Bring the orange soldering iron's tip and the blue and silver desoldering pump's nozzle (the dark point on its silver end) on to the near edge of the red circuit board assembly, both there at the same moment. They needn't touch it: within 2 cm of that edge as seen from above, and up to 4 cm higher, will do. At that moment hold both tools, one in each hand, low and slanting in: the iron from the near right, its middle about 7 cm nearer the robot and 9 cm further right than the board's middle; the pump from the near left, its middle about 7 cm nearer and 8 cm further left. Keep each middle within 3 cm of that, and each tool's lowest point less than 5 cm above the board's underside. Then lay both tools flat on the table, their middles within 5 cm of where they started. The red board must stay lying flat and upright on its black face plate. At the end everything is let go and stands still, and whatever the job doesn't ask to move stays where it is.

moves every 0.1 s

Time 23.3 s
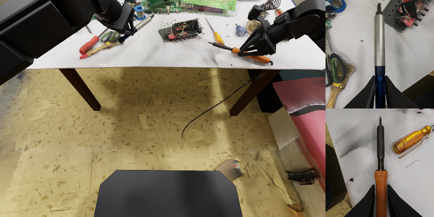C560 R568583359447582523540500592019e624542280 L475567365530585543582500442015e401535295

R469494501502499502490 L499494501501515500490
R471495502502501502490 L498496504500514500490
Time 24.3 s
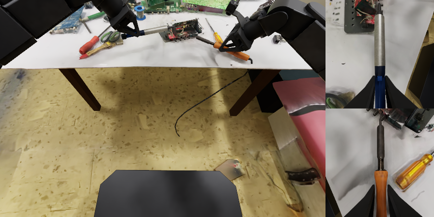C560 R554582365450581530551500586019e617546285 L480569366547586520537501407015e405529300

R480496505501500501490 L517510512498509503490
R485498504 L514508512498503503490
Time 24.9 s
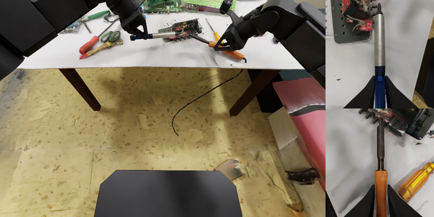C560 R550583367450581531553500585019e614548287 L487574369545588513528500404015e414529306

R490496503 L508503506500498502490
R490496503501500501490 L509503505500498502490
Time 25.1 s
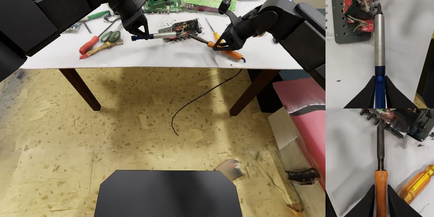C560 R549583367450581531553500585019e614548287 L488574370544589514530500405015e415529306

R491496504 L509504504500498502490
R492496503 L507505504499497502490
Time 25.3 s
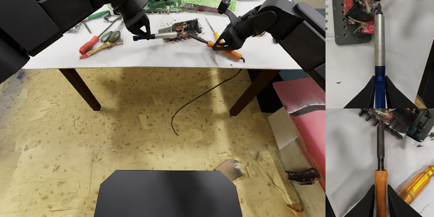C560 R548583368450581532554500584019e614548287 L489575370543589515532500405015e416529307

R492496503 L506504502
R494496503 L505503501
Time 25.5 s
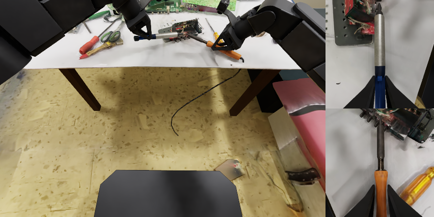C560 R548583368450581532554500584019e613548288 L490575371542589515532500405015e417529307

R495496503 L503502501
R495496503 L503503501
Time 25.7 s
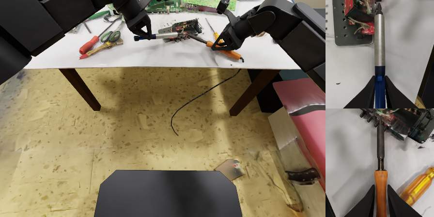C560 R548583368450581532554500584019e613548288 L490575371542589515532500405015e417529307

R495496503 L503503501
R495495503 L502502501
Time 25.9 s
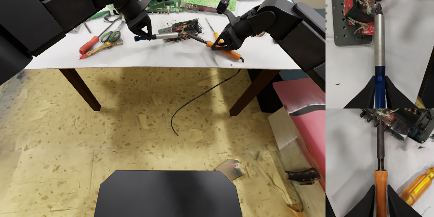C560 R548583368450581532554500584019e613548288 L490575371542590514532500405015e417529307

R495495503 L502501501
R495495503 L501501501
R495495503 L502501501
R495496503 L502501501
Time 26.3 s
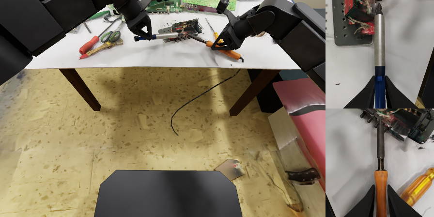C560 R547583368450581532553500585019e613548288 L490575371542590514533500405015e417529307

R496496503 L502501501
R498497502 L502501501
